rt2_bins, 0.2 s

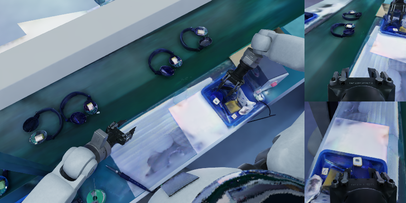R 314 -456 74, -15 55 -82, 97 26 0, 46. L 375 13 148, 32 -69 -64, -90 -43 0, 51. Camera 108 56 1008, 34 -19 -92, -49 -87 0

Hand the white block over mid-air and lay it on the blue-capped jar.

0 127 131 125 128 126 131 137 128 128 128 128 128 128 129
